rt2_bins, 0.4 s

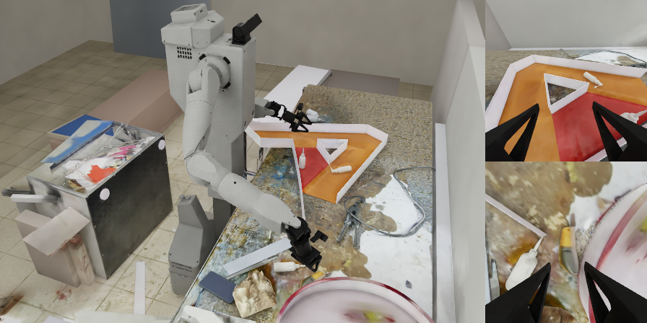R 607 -661 89, 27 15 -95, 81 -58 14, 54. L 394 247 158, 94 0 -34, 0 -100 0, 89. Base. Head 0 54. Camera 745 -1789 1322, -28 78 -56, 94 34 0

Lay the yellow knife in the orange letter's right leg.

0 130 132 110 135 123 117 90 128 128 128 128 128 128 3 128 128 128 128 128
